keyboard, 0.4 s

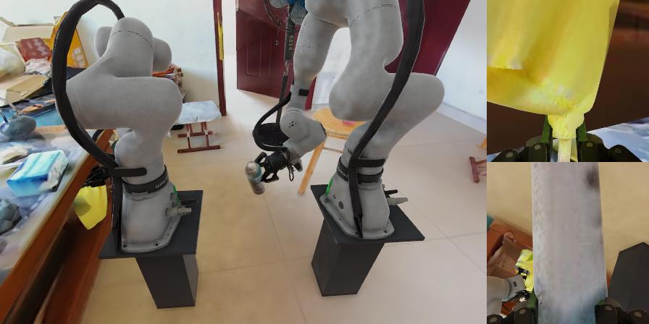R 48 622 797, -74 67 2, 36 43 -83, 48. L -685 628 753, -82 19 -55, 56 4 -83, 25. Camera 847, 0 57 82, 100 0 0

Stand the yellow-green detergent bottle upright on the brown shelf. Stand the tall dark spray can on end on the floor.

R> x40 L> a12 f9 s2 l1 x24
